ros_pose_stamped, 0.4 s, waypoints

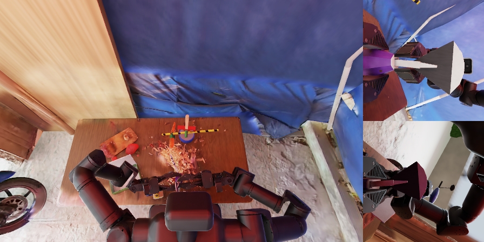R 216 29 230, -10 99 -11, 89 14 43, 18. L 238 30 186, 20 -97 -10, -89 -14 -43, 44. Camera 64 8 1268, 45 1 -90, -1 -100 -1
right_pose: {position: {x: 0.2159, y: 0.0293, z: 0.2303}, orientation: {x: -0.365, y: -0.648, z: -0.547, w: 0.384}}
right_gripper: {position: 0.0175}
left_pose: {position: {x: 0.2381, y: 0.0298, z: 0.1856}, orientation: {x: 0.459, y: -0.584, z: 0.600, w: 0.298}}
left_gripper: {position: 0.0438}

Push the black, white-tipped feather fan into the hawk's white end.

right_pose: {position: {x: 0.2161, y: 0.0270, z: 0.2288}, orientation: {x: -0.369, y: -0.648, z: -0.547, w: 0.380}}
right_gripper: {position: 0.0215}
left_pose: {position: {x: 0.2400, y: 0.0324, z: 0.1838}, orientation: {x: 0.458, y: -0.587, z: 0.600, w: 0.293}}
left_gripper: {position: 0.0000}
